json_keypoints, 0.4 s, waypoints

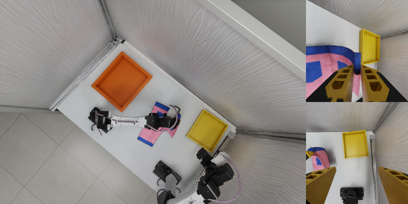R 274 -358 319, 50 -2 -86, -2 -100 1, 94. L 326 -106 176, 50 -48 -72, 10 -80 60, 11. Camera 235 24 1254, 8 6 -100, 63 -78 0
{"right": {"points": [214.2, -356.1, 423.0, 275.5, -301.4, 318.6, 273.5, -415.3, 319.9]}, "left": {"points": [266.8, -48.6, 263.1, 327.9, -118.7, 185.6, 324.7, -93.6, 166.8]}}

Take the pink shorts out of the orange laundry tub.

{"right": {"points": [214.2, -356.1, 423.1, 275.6, -301.4, 318.8, 273.5, -415.3, 320.1]}, "left": {"points": [314.5, -91.0, 188.9, 356.2, -158.2, 98.1, 354.3, -141.6, 87.2]}}
